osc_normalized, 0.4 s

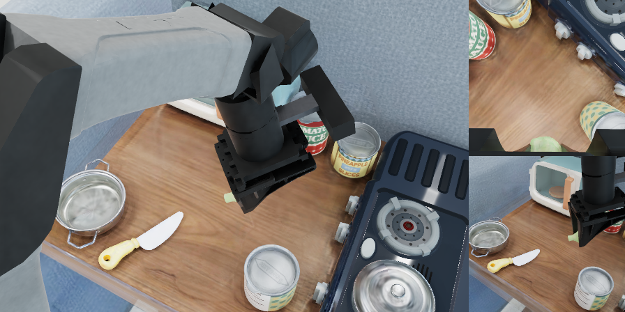R 320 -66 79, 14 -20 -97, -70 -72 5, 34. Camera 18 -218 623, 52 28 -81, 47 -88 0

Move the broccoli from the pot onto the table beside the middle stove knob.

[0.116, -0.240, -0.091, 0.001, 0.007, 0.066, 0.20]
